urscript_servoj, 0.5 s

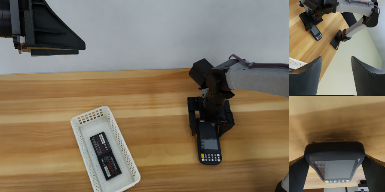R joints 28 109 67 -52 -1 34, 241 -177 15, -7 -1 -100, -12 -99 2, 86. L joints -2 83 113 -77 66 -7, 234 162 433, 23 -92 -31, -54 -38 75, 51. Camera -64 74 723, 54 -7 -84, -7 -100 3
servoj([0.4825, 1.9106, 1.1775, -0.9055, -0.0241, 0.6000]) # right
rq_move(4) # right
servoj([-0.0433, 1.4533, 1.9670, -1.3495, 1.1501, -0.1167]) # left
rq_move(105) # left

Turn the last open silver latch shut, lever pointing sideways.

servoj([0.4836, 1.8620, 1.2147, -0.9813, -0.0225, 0.6011]) # right
rq_move(0) # right
rq_move(103) # left
